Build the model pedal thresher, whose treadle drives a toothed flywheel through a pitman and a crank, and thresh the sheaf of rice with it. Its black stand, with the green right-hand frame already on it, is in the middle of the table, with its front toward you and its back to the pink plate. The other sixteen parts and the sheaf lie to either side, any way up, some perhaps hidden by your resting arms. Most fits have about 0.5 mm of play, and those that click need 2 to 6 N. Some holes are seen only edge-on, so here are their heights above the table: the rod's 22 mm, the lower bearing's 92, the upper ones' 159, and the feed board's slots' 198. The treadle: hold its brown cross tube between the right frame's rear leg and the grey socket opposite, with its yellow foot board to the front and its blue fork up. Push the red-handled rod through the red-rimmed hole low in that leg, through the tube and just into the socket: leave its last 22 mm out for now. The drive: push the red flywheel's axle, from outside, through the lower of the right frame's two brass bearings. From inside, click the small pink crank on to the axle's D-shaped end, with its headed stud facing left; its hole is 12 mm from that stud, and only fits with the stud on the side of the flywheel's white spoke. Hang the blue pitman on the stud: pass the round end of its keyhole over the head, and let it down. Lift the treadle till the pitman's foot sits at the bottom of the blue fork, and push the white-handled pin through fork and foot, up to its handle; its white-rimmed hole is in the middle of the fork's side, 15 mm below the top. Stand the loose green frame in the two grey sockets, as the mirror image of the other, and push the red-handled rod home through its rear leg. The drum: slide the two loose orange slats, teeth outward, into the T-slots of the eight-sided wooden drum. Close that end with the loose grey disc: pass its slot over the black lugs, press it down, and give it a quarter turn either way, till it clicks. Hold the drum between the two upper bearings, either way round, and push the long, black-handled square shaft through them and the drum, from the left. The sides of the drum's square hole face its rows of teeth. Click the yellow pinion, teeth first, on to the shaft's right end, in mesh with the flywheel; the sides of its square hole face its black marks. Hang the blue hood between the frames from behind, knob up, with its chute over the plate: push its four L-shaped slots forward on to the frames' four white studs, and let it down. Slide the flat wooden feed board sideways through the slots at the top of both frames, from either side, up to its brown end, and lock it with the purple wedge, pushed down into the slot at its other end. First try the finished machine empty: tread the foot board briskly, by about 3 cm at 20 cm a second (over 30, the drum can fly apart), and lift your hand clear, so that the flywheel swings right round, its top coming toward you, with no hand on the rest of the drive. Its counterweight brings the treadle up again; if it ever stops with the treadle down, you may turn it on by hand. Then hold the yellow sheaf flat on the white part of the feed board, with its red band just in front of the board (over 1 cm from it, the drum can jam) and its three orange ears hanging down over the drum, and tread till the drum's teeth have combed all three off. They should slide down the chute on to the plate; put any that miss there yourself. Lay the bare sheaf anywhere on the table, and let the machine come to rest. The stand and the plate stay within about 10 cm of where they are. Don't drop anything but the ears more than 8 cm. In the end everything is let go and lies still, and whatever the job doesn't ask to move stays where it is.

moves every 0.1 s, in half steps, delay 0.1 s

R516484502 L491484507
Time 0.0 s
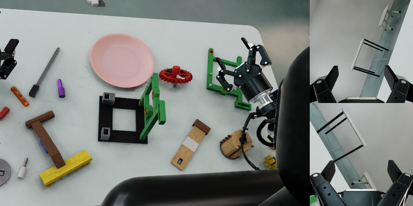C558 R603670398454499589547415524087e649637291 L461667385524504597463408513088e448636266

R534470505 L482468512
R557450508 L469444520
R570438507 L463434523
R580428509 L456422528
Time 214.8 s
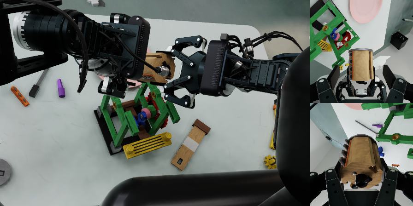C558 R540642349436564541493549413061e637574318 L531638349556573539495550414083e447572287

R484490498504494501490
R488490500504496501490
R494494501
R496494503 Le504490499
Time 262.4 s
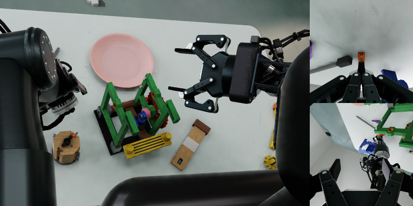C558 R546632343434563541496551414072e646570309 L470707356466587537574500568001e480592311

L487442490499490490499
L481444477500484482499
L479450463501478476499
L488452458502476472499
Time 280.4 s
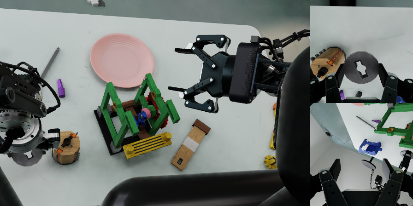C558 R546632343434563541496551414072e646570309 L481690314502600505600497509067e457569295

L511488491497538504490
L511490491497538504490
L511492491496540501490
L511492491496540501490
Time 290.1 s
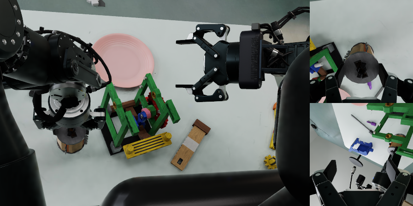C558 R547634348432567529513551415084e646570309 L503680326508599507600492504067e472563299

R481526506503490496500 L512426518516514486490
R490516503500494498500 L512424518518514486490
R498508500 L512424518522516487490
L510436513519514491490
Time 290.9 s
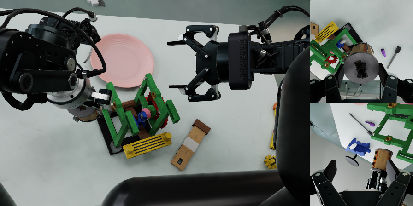C558 R545637349431568527518552416084e643571312 L507654333525592531596481479067e460551281

L532446529528512490490e473504474
L529454524521508491490
L537464521517508490490
L553462527520508487490
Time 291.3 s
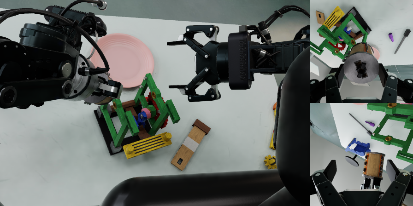C558 R545637349431568527518551416084e643571312 L513646338533584543593479470067e457551278

L559460528520508485490
L556472520514506486490
L552480515510506487490
L545486510508504489490
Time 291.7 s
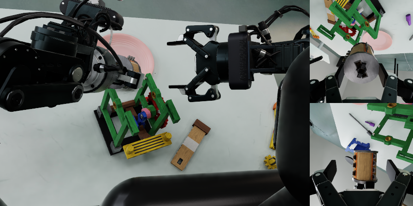C558 R545637349432568527518551416084e643571312 L524640343543575550589473463067e458552280

L535488513505502491490
L527492508503502494490
L521492507503502494490
L520492505503502494490e497510510
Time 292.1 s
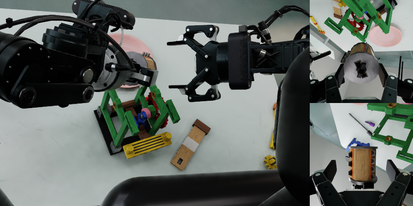C558 R545637349432568527518551416084e643571312 L530638345548571551587469462067e459553282

L518492504503502494490e495510509
L517492506503500494490
L515492506
L518494504503502496490
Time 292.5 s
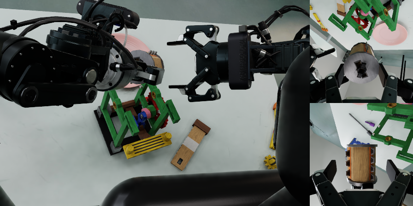C558 R545637349432568527518551416084e643571312 L533637346550569552586467461067e459554284

L514494504
L508496503
L504496503
L504496503
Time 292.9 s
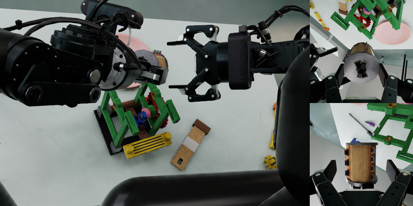C558 R545637349432568527518551416084e643571312 L534636346551568552585466460067e460554285

L504496501
L504496501
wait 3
R487510504
R477520507
R481516504
R486514502
R485514506500500502500
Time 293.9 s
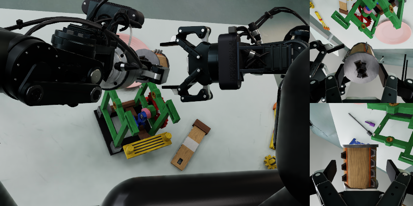C558 R542640350432568527518551416084e640572315 L534636346551568552585466460067e460554285

R485514504
R488512502
R490506501
R490506503
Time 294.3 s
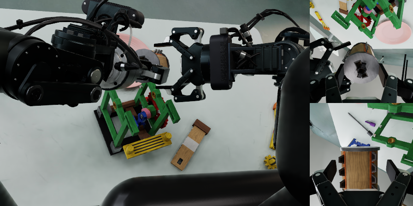C558 R539643350431568527517551416084e637573317 L534636346551568552585466460067e460554285

R489508505
R489510505
R492506503
R496502501500500502461
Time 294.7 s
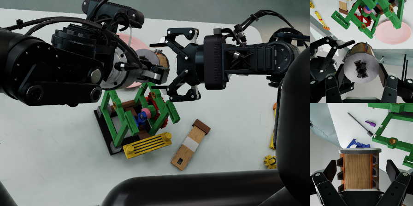C558 R537645351431568527517551416084e636574318 L534636346551568552585466460067e460554285

R498500500500500502461
R500498500500500500473
R500498500500500500482
R500498500500500500482
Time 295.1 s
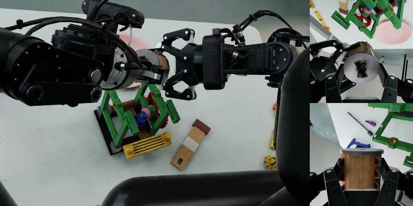C558 R537645351431567527517551416063e636574318 L534636346551568552585466460067e460554285

R500498500500500500482
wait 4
L500502500497494496490
L500502500493490491490
L500502500491488491490
L498500500491488491490
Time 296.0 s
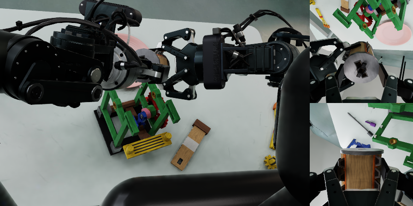C558 R537645351431567527517551416063e636574318 L534636346551568553586461467067e459554285

L498500498491488491490
L500502498489488490490
L500502500489488490490
L500502500491488491490
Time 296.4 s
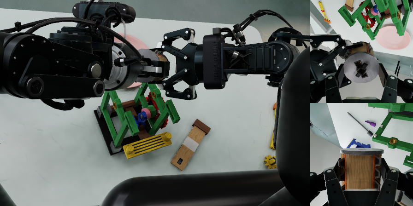C558 R537644351431567527517551416063e636574318 L535636346552568552585453477067e458555285

L500502500491488491490
L498502500491488491490
L498502500489488490490
L500502500489488490490
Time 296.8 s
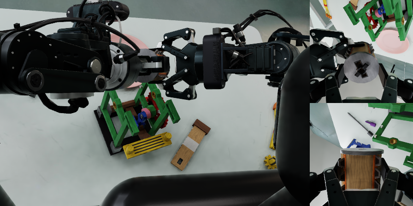C558 R537644351431567527517551416063e636574318 L535636346552568553583446488067e458556285

L500502500491488491490
L500502500491488491490
L498502498491488491490
L500500498491488491490
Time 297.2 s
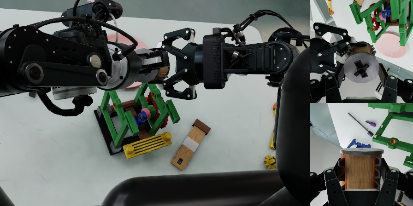C558 R537644351431567527517551416063e636574318 L534636346551568553580440499067e457557285

L500502498489488490490
L500502498489488490490
L500502498489488490490
L500502498491488491490
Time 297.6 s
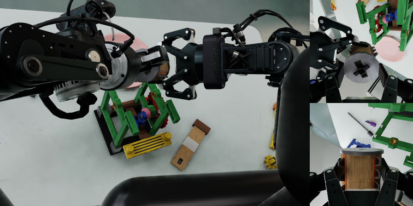C558 R537644351431567527517551416063e636574318 L534636346551568553575435511067e456558285

L500500500491488491490
L500502498489488490490
L500502498491490491490
L500502500491490493490
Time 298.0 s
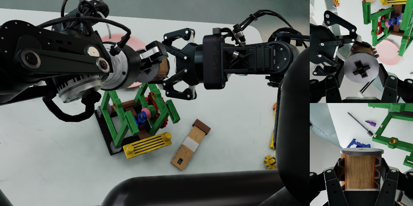C558 R537644351431567527517551416063e636574318 L534636346551568553570431521067e455559286

L502500500495494495490
L500500500
L500502498
hold
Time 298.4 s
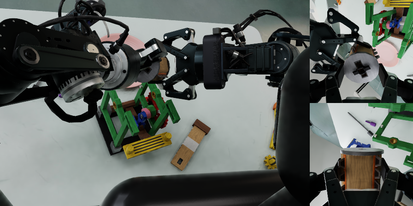C558 R537644351431567527517551416063e636574318 L534636346551568553568431525067e455559286

L502502498500500500514
L502502498500500500512
L500502498498500500509
L498504498
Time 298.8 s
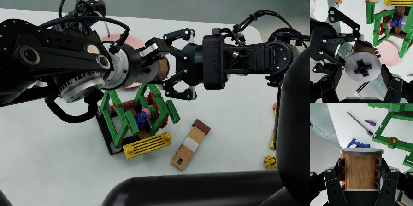C558 R537644351431567526517551416063e636574318 L535636346551568553567430524078e455559286

hold
hold
L487486488
L477472477
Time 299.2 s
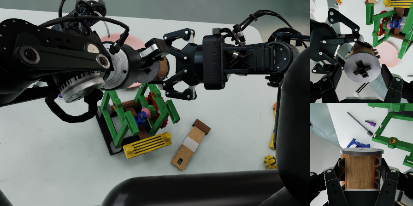C558 R537644351431567527517551416063e636574318 L534636345551568552568431525078e454559284

L475462472
L475462474
L486476486
L495490495
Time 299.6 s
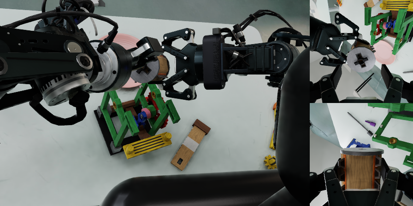C558 R537644351431567527517551416063e636574318 L529629341551568553567430525078e450558277

hold
hold
hold
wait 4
R509490507497506504490 L486516514501504506462
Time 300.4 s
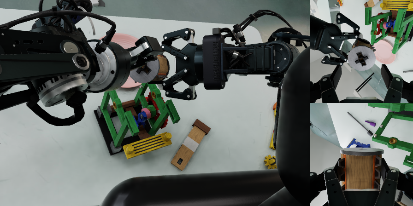C558 R537644351431567527517551416063e637574318 L529629341551568553567430525078e449558276

R520480517493514509490 L470534526502506514462
R527474522490518511490 L459548533500504518473
R530474520488518511490 L460552529497506520492
R530474518488518511490 L458554531497508520500
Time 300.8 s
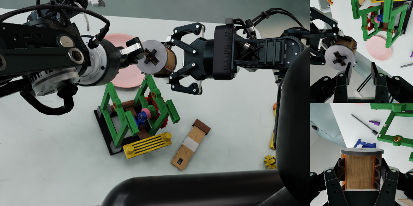C558 R542640355430565530504546411063e641574315 L522637346545574551577439521040e450559279

R530476516488520511490 L460558527497510520500
R530478514487518510490 L461562523496510518500
R531480512487518510490 L463564521496510518500
R523486511491512507490 L476542515496506512500
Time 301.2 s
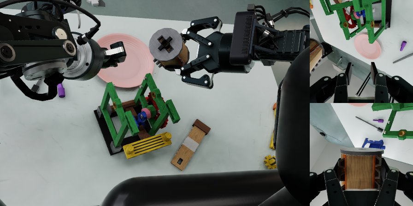C558 R548635358429562533489537408063e646575312 L514649351538580546586451516040e453561285

R519488507491512507490 L480544513497508510500
R522486505487514510490 L473554519496514514500
R527484508486516512490 L465568518494514515500
R520490505491512507490 L478546513497508510500e501528522
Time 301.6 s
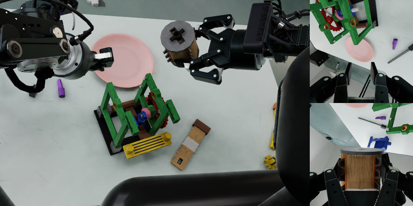C558 R552633359429561535478528407063e650575308 L508659354534585541591459509040e455565290

R518494500489512507490 L476546511497510510500e499530520
R519492496487512510490 L472554514498514512500
R524490501484514512490 L464566515496514516500
R516494500489510509490 L479546509497510510500
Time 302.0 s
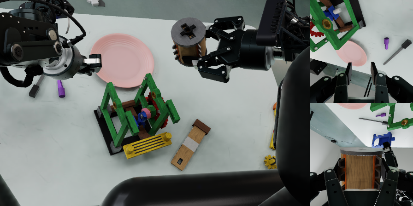C558 R556631359428559536468517407063e653576305 L502669356530588536595468501040e456570294

R514496498489510507490 L475544509499512510500
R515496496485512510490 L464552509498516514500
R517496494484514512490 L456562510496516518500
R513498496489510507490 L475542509496510512500
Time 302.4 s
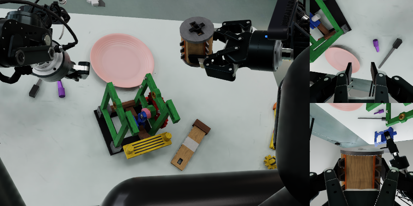C558 R559631359427558537459505409063e656576303 L495679358524592532597477491040e458575299

R509500493489508507490 L471542504496510512500
R509500493485510510490 L459550505498514516500
R513500492480512511490 L449558505495516520500
R509500495487508506490 L471538502496510512500
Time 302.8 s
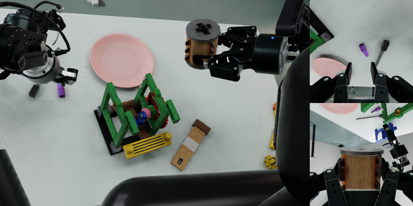C558 R561631357426558535452493412063e658577300 L487688359517595528598488483040e461580302

R507502493487510508490 L469536502498510512500
R506504487480514511490 L455544502498514518500
R506504487480512511490 L455542502496512518500
R504506484478512513490 L466534501496510514500
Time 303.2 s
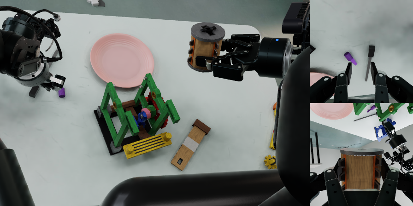C558 R563631356426557535446479418063e659578299 L479696360509596525597498475040e463585304

R503510480472514514490 L466532501498510512500e501528504
R501512478468516516490 L478520499499506508500e498520502
R497512477468516516490 L496508497
R493514477468516516490
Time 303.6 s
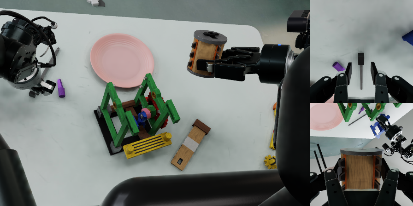C558 R563633352423556531441456432063e660579297 L475700360504597524596503471040e464589305

R491512477468516516490
R489512478468516514490
R487512478468516514490
R481512479468516514490
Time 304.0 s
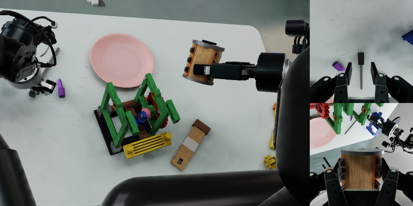C558 R561635348421554528439436453063e661580297 L475699360504597524596503471040e464589305

R479512479468516514490
R478512483468516514490e496516512
R478514485466518512490
R475512489468520512490
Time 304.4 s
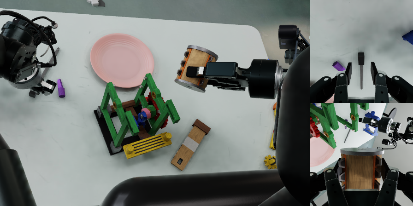C558 R557638345420554526441422479063e660582300 L475700360504597524596503471040e464589305

R471512488468518512490
R471512492468520510490
R470514496471522508490
R470514498471522506490
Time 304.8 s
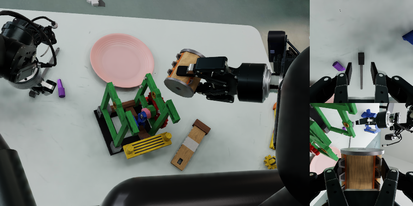C558 R552641345421554528446416507063e657584304 L475700360504597524596503471040e464589305

R470516500471522506490
R467516506473526504490
R467518508475528503490
R465518507478526501490
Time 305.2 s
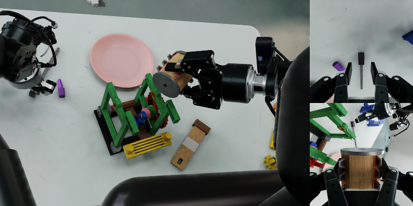C558 R547645347425558532452419535063e652586310 L475700360504597524596503471040e464589305

R465520507478528499490
R464522509480530495490
R463520507483530494490
R462520501485530492490
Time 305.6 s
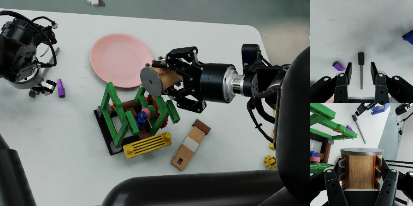C558 R542650349437567539461429558063e642587318 L475700360504597524596503471040e464589305

R460520495487530490490
R462518483491524489490
R468510484498516486490e387402515
R479500493504510488490e413426502
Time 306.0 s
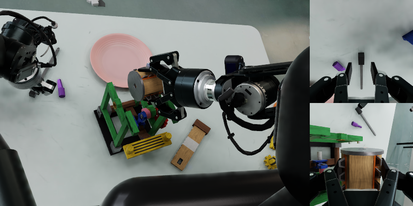C558 R536655347451576543468438572063e627582324 L475700360504597524596503471040e464589305

R484502498505502495490
R492510499
R494514499500502500490
R496516499e470480498
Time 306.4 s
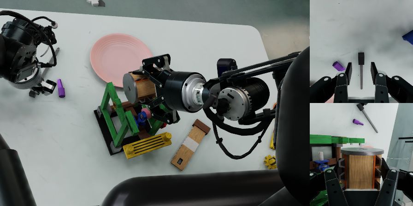C558 R534657346454577545468438572063e617575324 L475700360504597524596503471040e464589305

R496514499e465472493
R496508503504500497490
R496506501
R496502501
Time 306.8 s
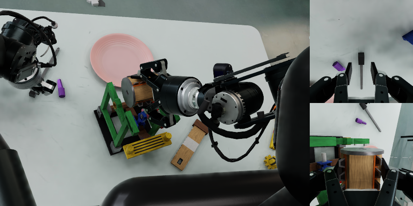C558 R534660345456577545467439572063e613573324 L475700360504597524596503471040e464589305

R497498504e490488497
Re490488497
R497496504
R497496504
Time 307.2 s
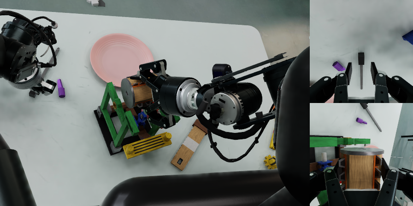C558 R534660345455577545467439572063e612572324 L475700360504597524596503471040e464589305

hold
hold
hold
hold
hold
